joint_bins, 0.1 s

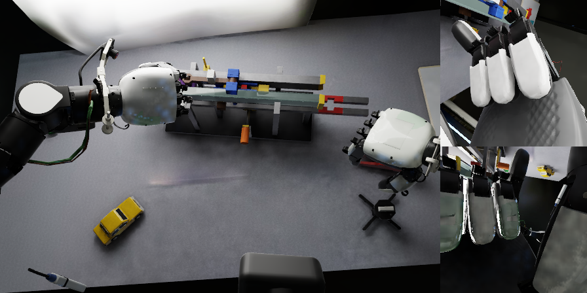R joints -50 -29 48 -41 41 -20, 315 -170 138, -55 50 -67, -65 -76 -3, 47, tips 47 110 71, 50 38 76, 23 76 8, 36 74 -7, 49 74 -22. L joints 8 -37 62 104 -52 14, 427 221 211, 12 -5 -99, 10 -99 6, 26, tips 27 -105 64, 26 -54 66, 13 -81 2, 28 -79 -10, 44 -78 -23. Camera 142 22 852, 28 12 -95, 7 -99 -11

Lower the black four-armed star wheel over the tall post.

119 127 130 130 134 126 151 128 128 128 128 128 128 128 128 128 128 128 128 128 128 128 128 128 128 128 128 128 83 128 128 128 128 128 128 128 128 128 128 128 128 128 128 128
